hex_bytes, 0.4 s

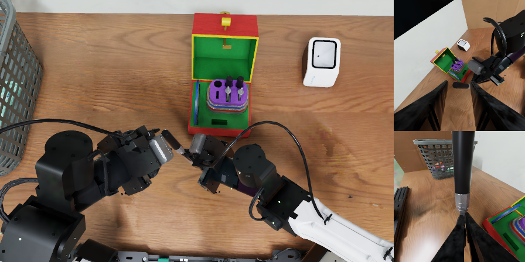R -28 702 205, -83 34 44, 45 -5 89, 5. L -72 556 186, 65 45 61, 51 33 -79, 39. Camera 893, -1 94 35, 100 1 0

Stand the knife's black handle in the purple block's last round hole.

94582F77A4CFB99894FFF8327F48177E6843728904
